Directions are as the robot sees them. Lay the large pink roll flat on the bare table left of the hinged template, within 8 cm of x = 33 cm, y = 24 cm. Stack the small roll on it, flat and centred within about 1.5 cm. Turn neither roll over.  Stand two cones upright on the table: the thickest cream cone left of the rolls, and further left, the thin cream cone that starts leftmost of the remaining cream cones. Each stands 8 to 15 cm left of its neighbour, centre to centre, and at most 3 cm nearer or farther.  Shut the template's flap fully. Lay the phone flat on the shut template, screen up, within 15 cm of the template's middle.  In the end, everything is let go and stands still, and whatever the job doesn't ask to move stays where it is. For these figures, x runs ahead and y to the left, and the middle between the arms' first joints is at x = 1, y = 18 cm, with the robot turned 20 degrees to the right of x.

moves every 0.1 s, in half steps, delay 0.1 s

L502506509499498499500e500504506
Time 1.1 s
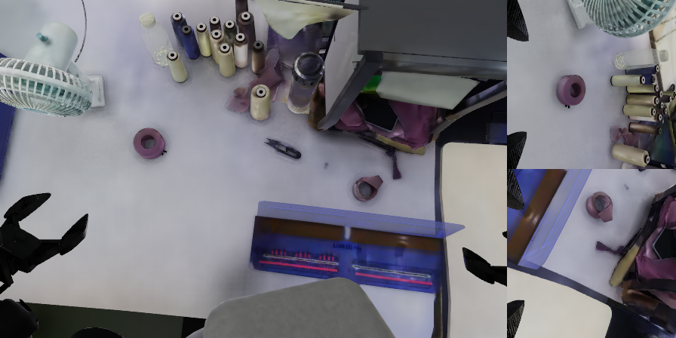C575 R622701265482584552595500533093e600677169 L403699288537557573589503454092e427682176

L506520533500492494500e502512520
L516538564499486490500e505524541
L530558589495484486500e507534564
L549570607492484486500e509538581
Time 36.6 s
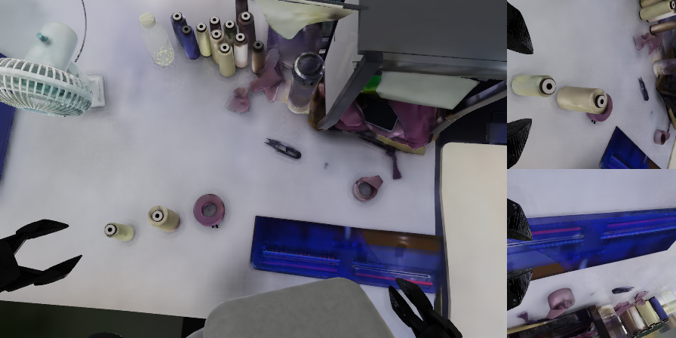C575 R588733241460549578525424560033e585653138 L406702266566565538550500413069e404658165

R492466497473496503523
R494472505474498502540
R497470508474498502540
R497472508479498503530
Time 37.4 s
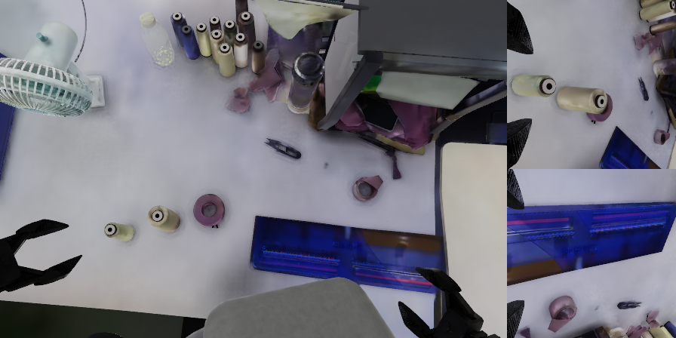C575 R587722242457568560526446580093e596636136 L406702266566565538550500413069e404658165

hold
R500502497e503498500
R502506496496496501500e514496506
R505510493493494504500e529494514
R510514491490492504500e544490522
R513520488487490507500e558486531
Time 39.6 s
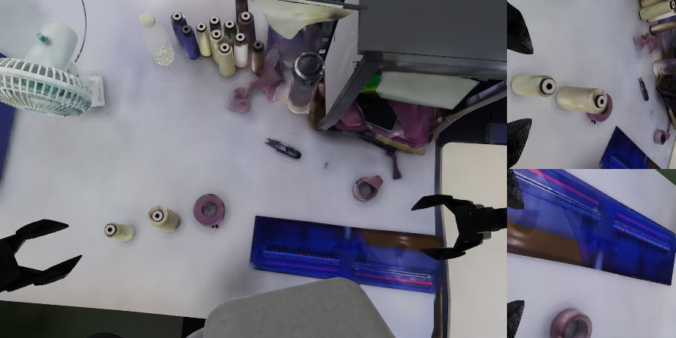C575 R597732277435576493488499599093e636627222 L406702266566565538550500413069e404658165

R445496585497484500500e459510603
R443496577499488501500e458510587
R440494568499488501500e457510575
R447496554500490500500e461510561
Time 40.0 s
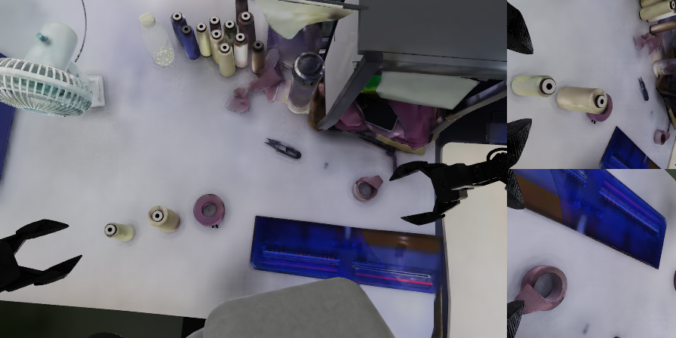C575 R585731293435575485479501598093e628629240 L406702266566565538550500413069e404658165

R451496545501492501500e465506548
R465496532501494501500e474506534
R481498518e484504521
R494500505e494502508
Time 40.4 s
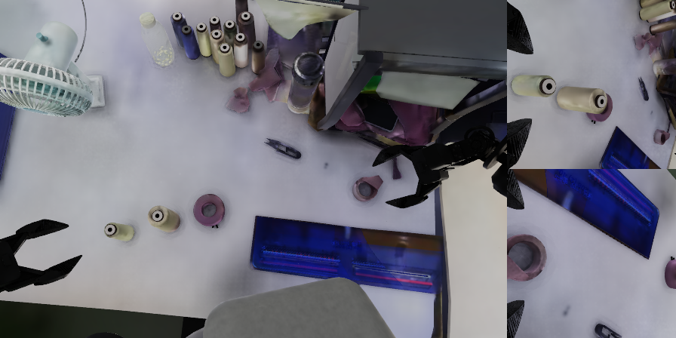C575 R578730300435574483475500597093e623630248 L406702266566565538550500413069e404658165

hold
hold
hold
hold
R494512500500500500487
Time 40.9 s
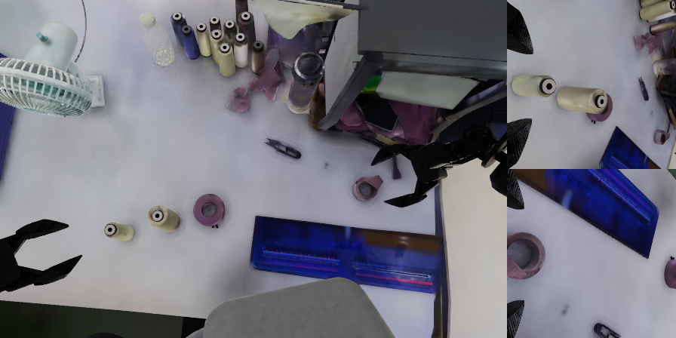C575 R578730300435574483475500597093e622630249 L406702266566565538550500413069e404658165

R490522498500500500487
R490530495500500500489
R494522497500500500495
R494520497
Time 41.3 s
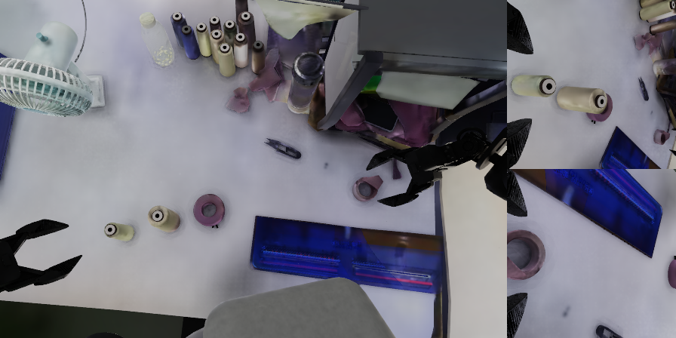C575 R576734300435574483475500597080e620632250 L406702266566565538550500413069e404658165

R490524498
R487528495
R487530495
R492520497
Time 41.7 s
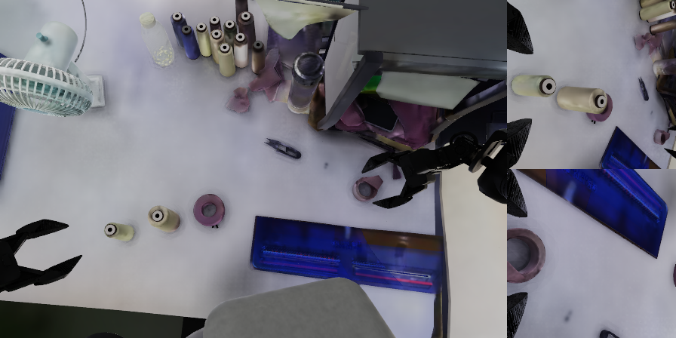C575 R575738299435574483475500597080e619635251 L406702266566565538550500413069e404658165

R492520497
R490524498
R489524497
R494514497500498500460
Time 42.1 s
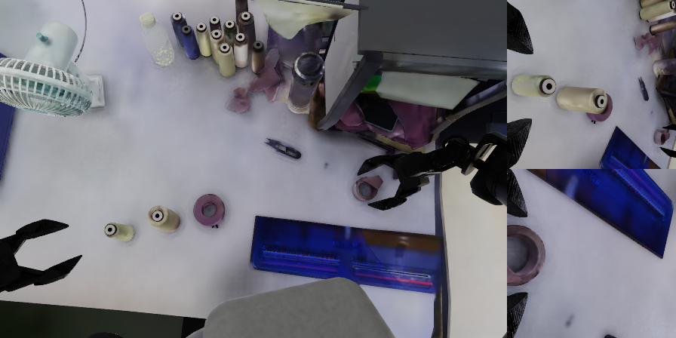C575 R573743299435574483475500597080e617638252 L406702266566565538550500413069e404658165

R500504500500500500460
R500500500500500500460
R500500500500500500460
R500500500500500500460
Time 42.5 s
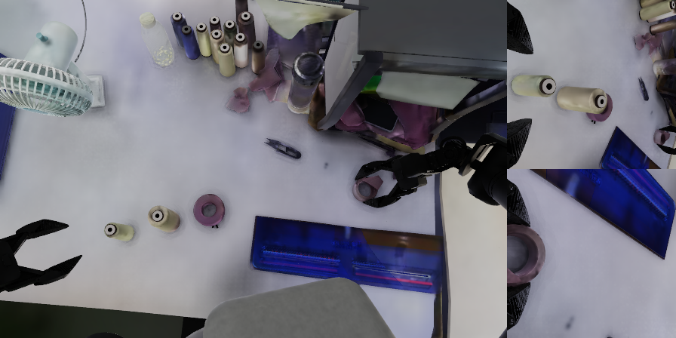C575 R573744299435574483474499597060e616639252 L406702266566565538550500413069e404658165

R500500500500500500460
R496480498
R493460498
R476438503
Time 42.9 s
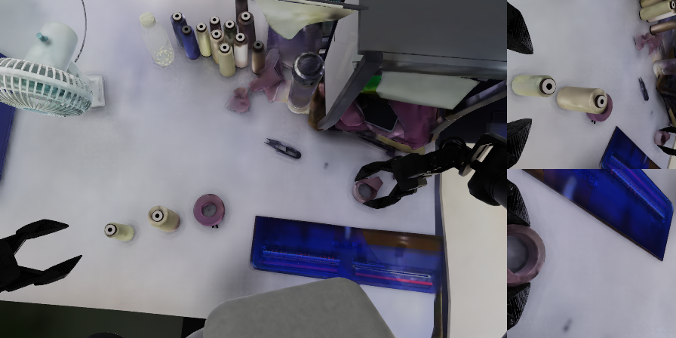C575 R572741298435574483474500597060e618635252 L406702266566565538550500413069e404658165

R462430500
R448434496
R442446496
R449460495
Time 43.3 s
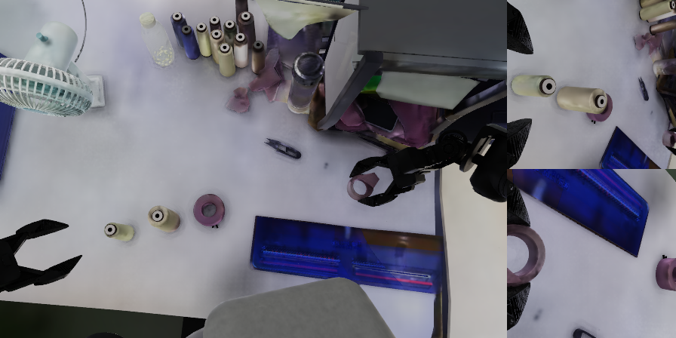C575 R562729297435574483475500597060e622625250 L406702266566565538550500413069e404658165

R462470497
R482484498
R494494500
hold
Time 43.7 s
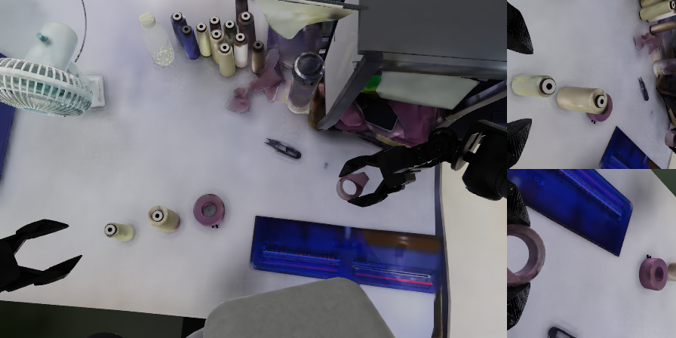C575 R557725297435574483474500597060e622621250 L406702266566565538550500413069e404658165

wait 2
R484502509e491502511
R432506527e469504534
R360508539501498499490e439510564
R292508531503494500490e412518581
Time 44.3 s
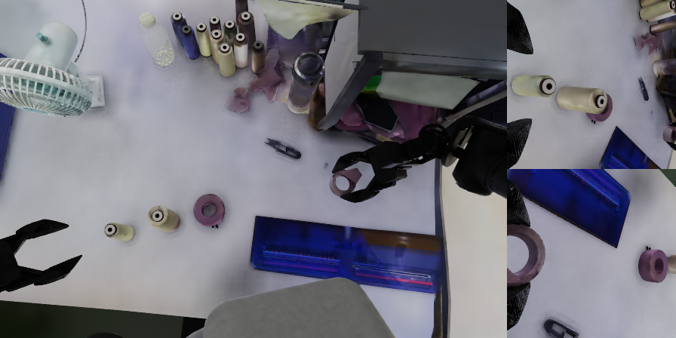C575 R545727302437576485476500597060e615622256 L406702266566565538550500413069e404658165

R246506505501490501490e387526584
R224504466498488504490e369532579
R228496429497488506490e366534564
R263490405497488503490e376532546
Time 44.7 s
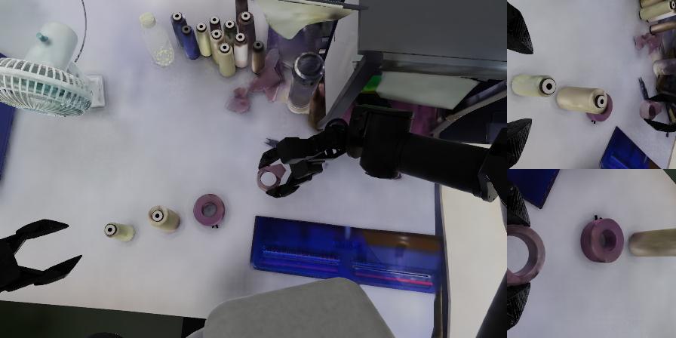C575 R494729299437576482471499596060e593627270 L406702266566565538550500413069e404658165

R319484406497488503490e401526526
R388486432498492504490e439516513
R453492470e476508503
R492500494
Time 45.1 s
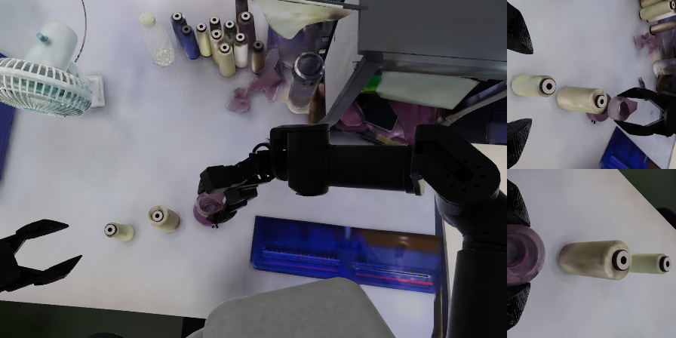C575 R469726286437575478466500594060e578631275 L406702266566565538550500413069e404658165

hold
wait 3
R500512500
R500524500
R500530497
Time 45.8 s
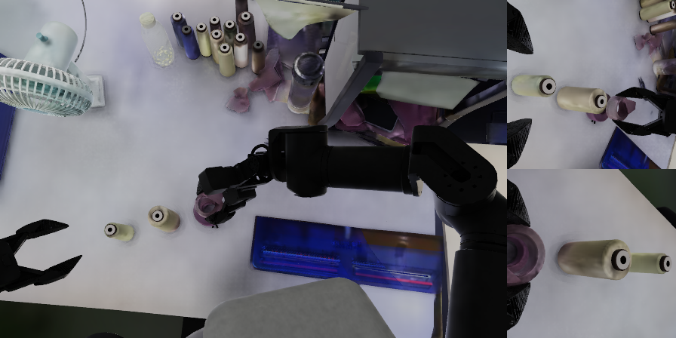C575 R469728287437574478466499594060e578632275 L406702266566565538550500413069e404658165

R499522496
R500522497e502532493
R499526499e502538490
R497524497
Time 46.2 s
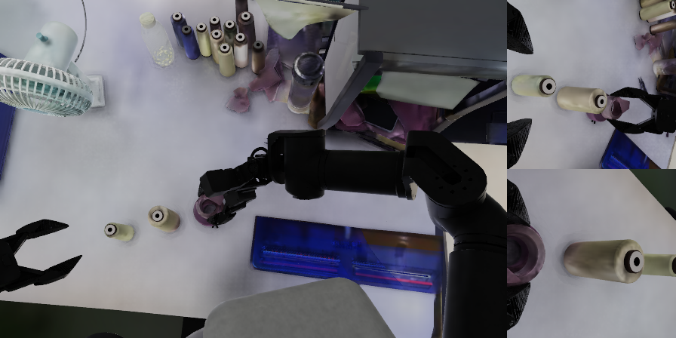C575 R469734286437575478466499594060e577637274 L406702266566565538550500413069e404658165

R499512499499500501521
R497502497499500501521
R499500499500500500519
R499500499500500500509
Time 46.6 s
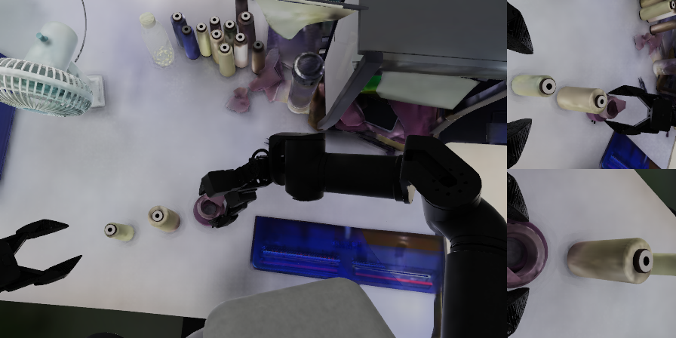C575 R469735286437574477466500594078e577639274 L406702266566565538550500413069e404658165

hold
hold
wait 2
R504472496
R510444496
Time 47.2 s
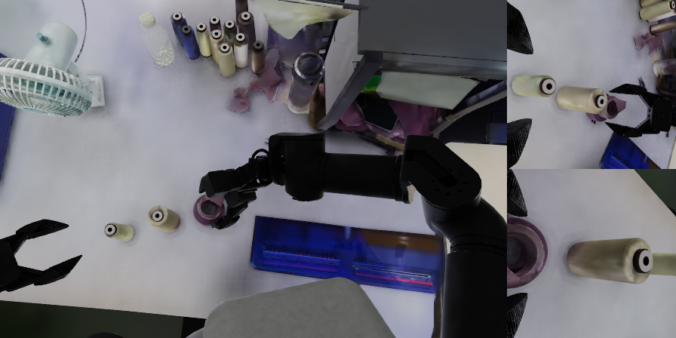C575 R469734285437574477466501594081e580637273 L406702266566565538550500413069e404658165

R537422499514502501500
R561418493527504500500
R583424481534502499491e606430471
R592432476537502499491e607438456
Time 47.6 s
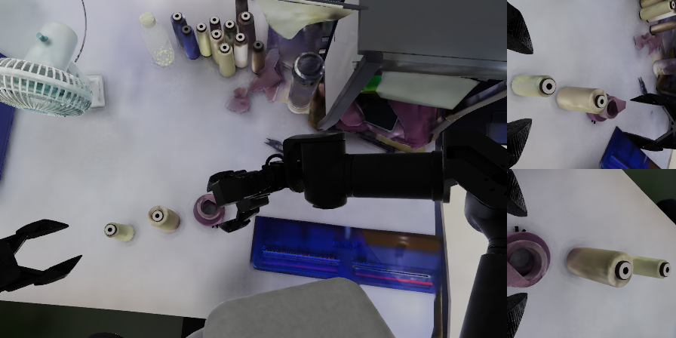C575 R480719284437577491468485594079e593626270 L406702266566565538550500413069e404658165

R593434471538504500478
R593436471538504500482
R590442471535504500474
R586446475534504499482
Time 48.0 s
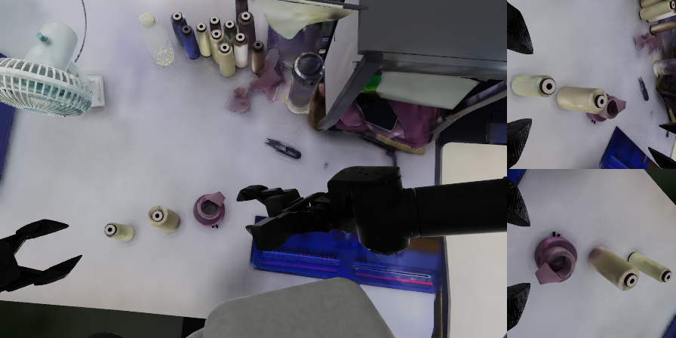C575 R499707279437576515472460587055e613615259 L406702266566565538550500413069e404658165

R569456480527504500482
R550464484520502501489
R529482493510502499493
R510496496
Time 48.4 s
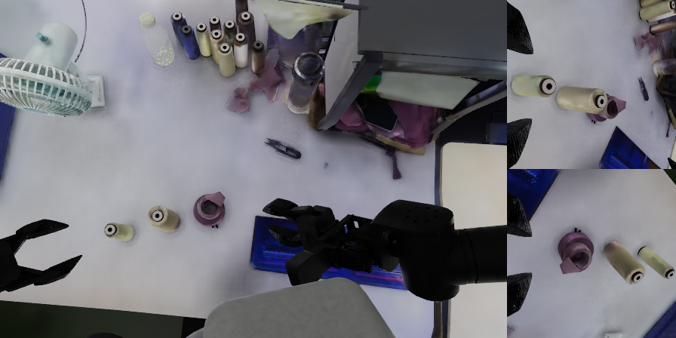C575 R509700276438574527473448581038e623611248 L406702266566565538550500413069e404658165

hold
hold
hold
R502502509501502501500e500500500
R506512533506506503500e499502501
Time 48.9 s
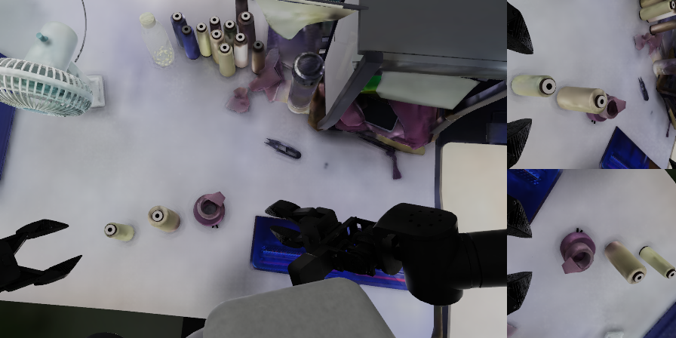C575 R510700276438573527474447581037e624611247 L406702266566565538550500413069e404658165

R516524564510512505500e495506507
R532542591511518506500e493508510
R553558608517522506500e492510512
R583572620521526502500e491512514
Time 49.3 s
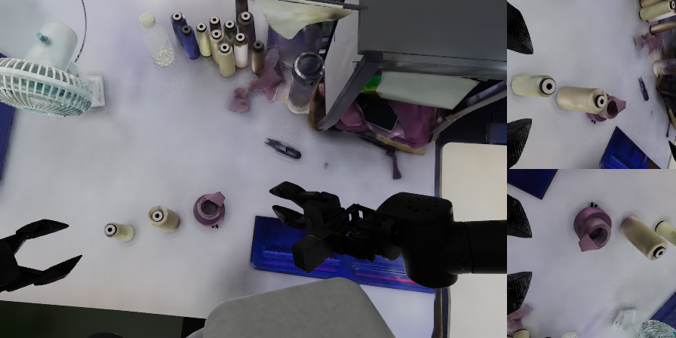C575 R514705294437566542487437577037e623612249 L406702266566565538550500413069e404658165

R611582618524526500500e491514514
R635584612528522498500e489514515
R662582596530518491500e489514515
R679574577532512487500e488512514
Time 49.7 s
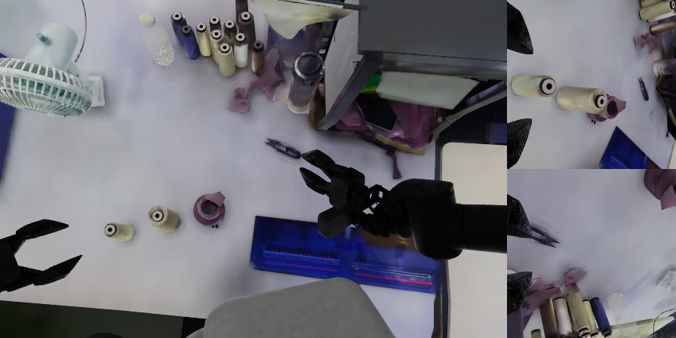C575 R539719318446553565498422563037e621615251 L406702266566565538550500413069e404658165

R682556556533506486500e488512514
R684540535530500483500e490512512
R672522516526494484500e491510511
R658504507523490484500e491510511
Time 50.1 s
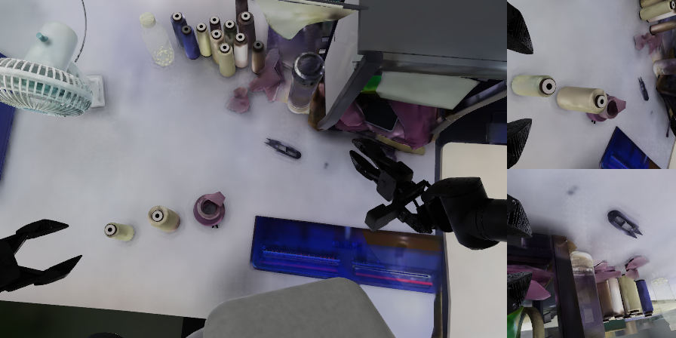C575 R574725327449540576492410543037e619617254 L406702266566565538550500413069e404658165

R637494496519486485500e491508508
R614486491515486486500e493506507
R591484490509488489500e494504505
R563484491506490492500e496502504
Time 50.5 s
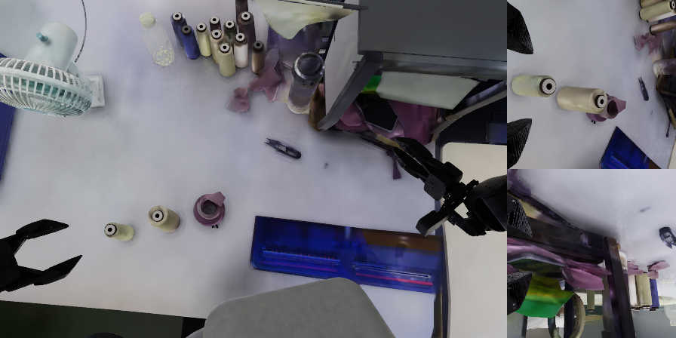C575 R595722326446535576483407531037e617618255 L406702266566565538550500413069e404658165

R536490494503494494500e497500503
R513498496e499500501
R503502497
hold
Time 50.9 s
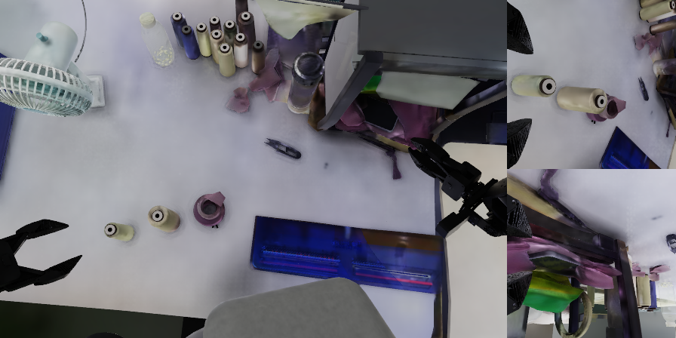C575 R601720326444535575479406528037e617618256 L406702266566565538550500413069e404658165

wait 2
R494506500504504502500
R489510502510510505500
R479516501512516510500
R477520499514518512500
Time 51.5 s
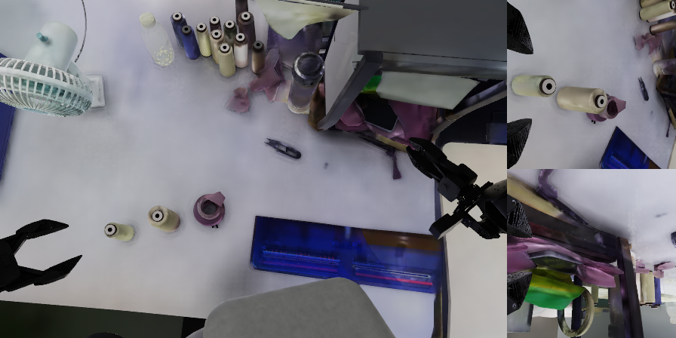C575 R600722327448529581483404523037e617621255 L406702266566565538550500413069e404658165

R482516498508512509500
R481514503510512507500
R482510513512516508500e509536486
R477516510512514510500e511542482
